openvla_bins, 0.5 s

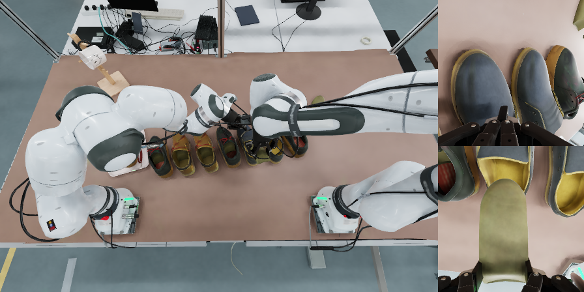R 188 43 767, 14 72 68, 97 -25 6, 54. L 141 -97 934, 69 38 62, 73 -39 -57, 0. Camera 931, -1 -35 -94

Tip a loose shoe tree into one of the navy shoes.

128 128 128 127 128 128 41 128 128 128 128 128 128 1
